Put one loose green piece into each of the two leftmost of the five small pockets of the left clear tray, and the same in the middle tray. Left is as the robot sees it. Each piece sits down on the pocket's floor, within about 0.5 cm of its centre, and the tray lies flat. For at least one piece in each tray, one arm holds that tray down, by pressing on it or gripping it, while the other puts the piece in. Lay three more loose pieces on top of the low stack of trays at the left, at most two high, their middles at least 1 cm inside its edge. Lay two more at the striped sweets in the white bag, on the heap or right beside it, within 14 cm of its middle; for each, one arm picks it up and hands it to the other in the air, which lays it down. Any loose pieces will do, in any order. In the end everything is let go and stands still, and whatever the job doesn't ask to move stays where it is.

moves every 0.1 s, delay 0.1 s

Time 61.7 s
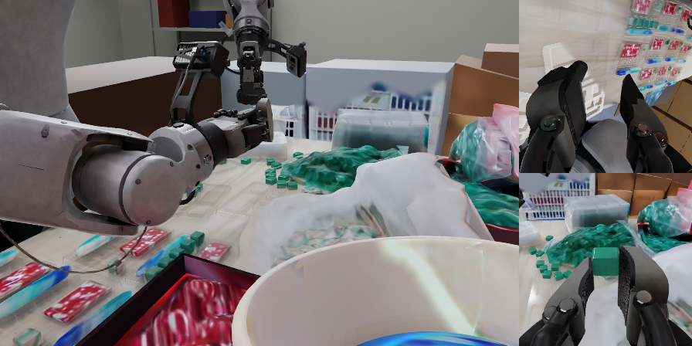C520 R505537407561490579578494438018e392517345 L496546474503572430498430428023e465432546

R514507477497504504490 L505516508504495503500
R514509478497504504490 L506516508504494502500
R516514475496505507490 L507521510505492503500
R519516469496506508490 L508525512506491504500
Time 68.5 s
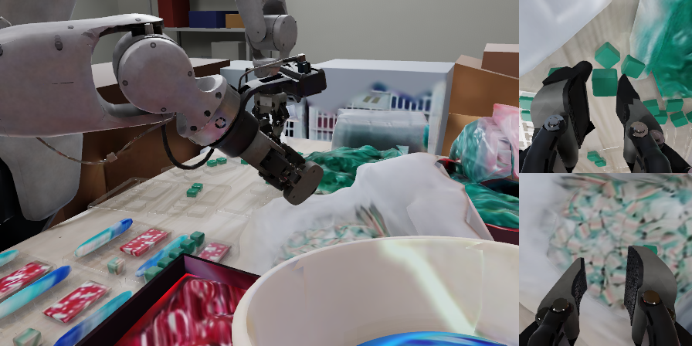C520 R515555388572562529535503406030e396515344 L506577510500600501582500442017e479440527

R482479515504494492500e478503496 L502495529500506500490
R485482513504494492500e480503497 L502496524500506500490
R487486509505494492500 L502498519500506500490
R489488507505494493500 L502499517500506499490
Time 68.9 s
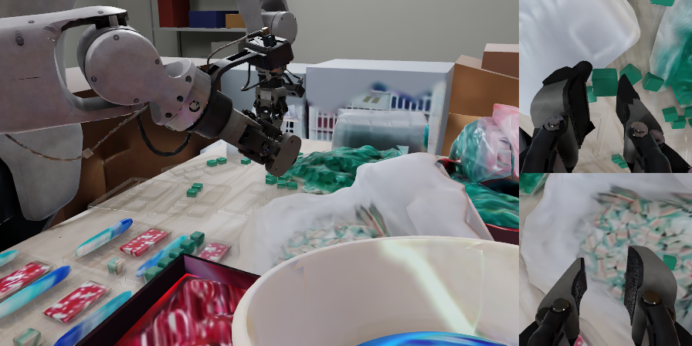C520 R509546395576550541545505411030e388516342 L507576521500600501575501434017e477438531

R491491504504495493500 L501500514500506499490
R493491504504495492500 L500501512500506500490
R494494503504495492500 L501501509500507500490
R495495502504495493500 L501502508500507500490
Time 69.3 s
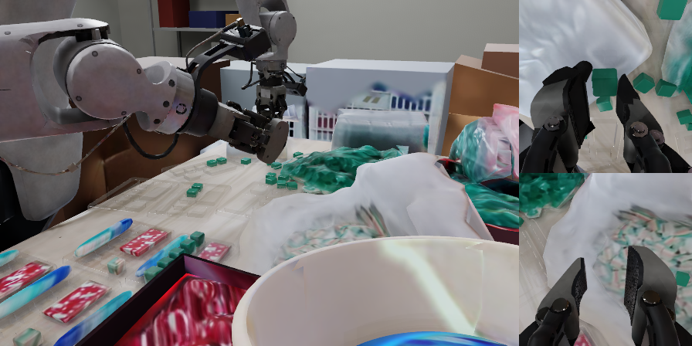C520 R506542398577538550553505415030e383515340 L507576526501600501568500427017e476438531

R496498500503495493500 L500503506500506500490
R498498499503495493500 L499503505500506500490
R498498499504495493500 L499503505500507501490
R498498499504495493500 L499503505501507501490
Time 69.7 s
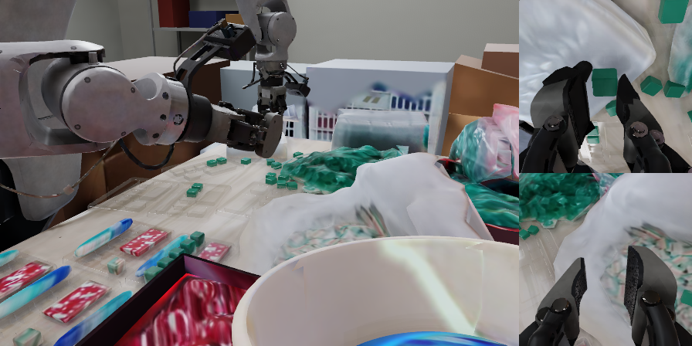C520 R505541399577528558559504420030e381515340 L508576527501600500562499422017e477439531

R498499499504495493500 L499503505501507500490
R498498499504495493500 L498503505500507500490
R498500499502497496500 L498502504500504500490
L499501502
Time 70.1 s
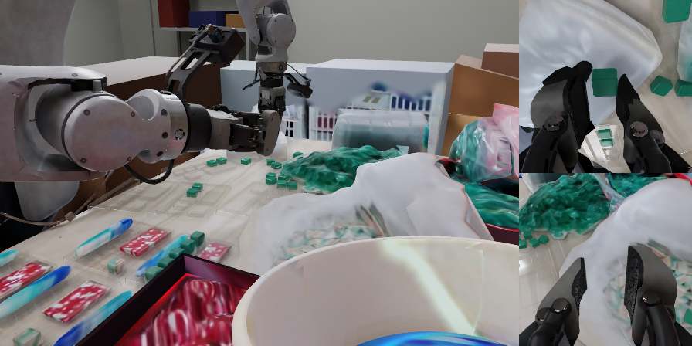C520 R504539399574517565565502424030e381515340 L508577529501600501555500416017e477439530

hold
hold
L499501500500500501514
L499501500500500501507
L500500500500500500505
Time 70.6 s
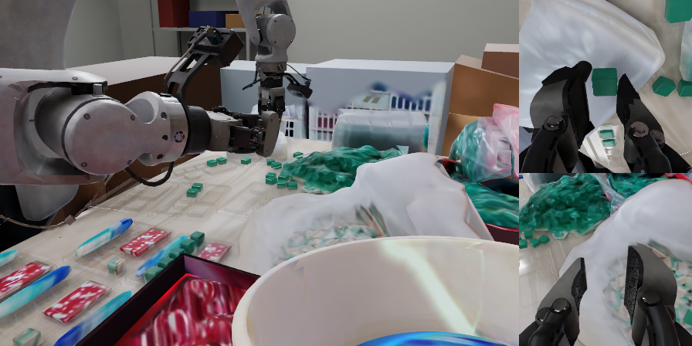C520 R504540399574517565566502425030e381515340 L507577529501600501554500416021e477439530

hold
hold
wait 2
L501493499
L500486497
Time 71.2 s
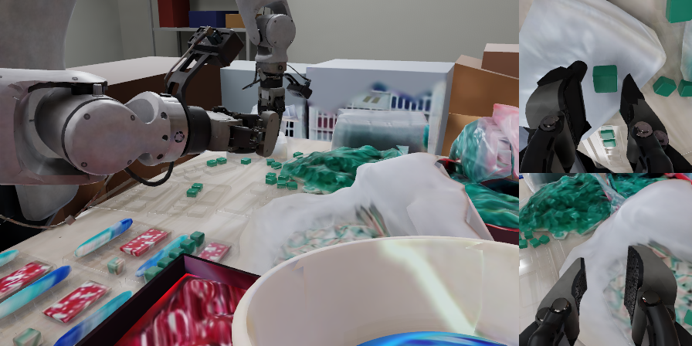C520 R504540399574517565566502425030e381515340 L507576529501600501554500416024e477439530

L499492483500502500500
L498501469500505500500
L498505473500505500500
L496507478500505501500
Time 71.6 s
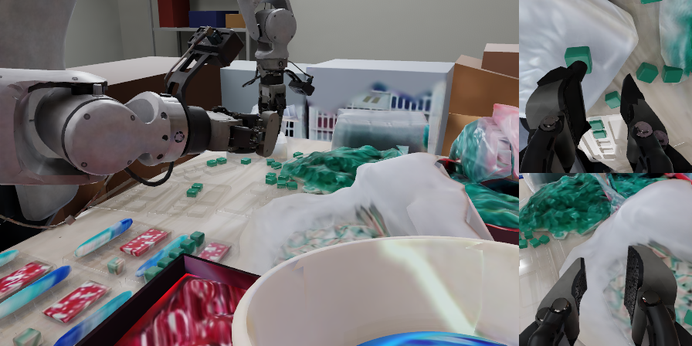C520 R504540399574517565566502425030e381515340 L508575522502600501551500414024e478437527

L496509478500505501500
L497510476500507500500
L497510481500507500500
L497510486500507501500
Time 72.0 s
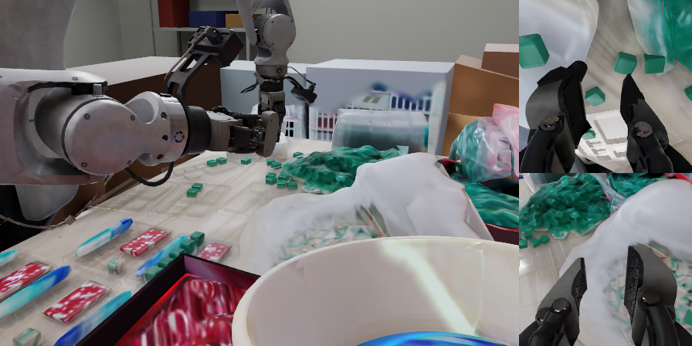C520 R504540399574517565566502425030e381515340 L507578512502600501543500410024e480439522

L498510489500507501500
L499510493500507500500e503509497
L498509495500507500500e502508498
L498508497500506500500
